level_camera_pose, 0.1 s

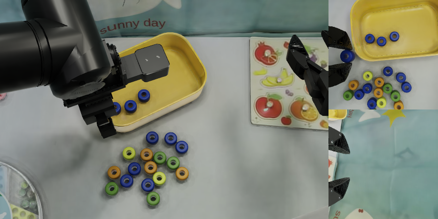R 261 633 392, -15 34 93, 99 0 16, 49. L -116 766 279, 1 100 3, 35 3 -94, 26. Camera 859, 0 93 37, 100 0 0
R565658348485534593599500516049 L471692320501600503535503406026

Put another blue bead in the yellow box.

R565658348485535593599500516050 L473692328501600506541505409015
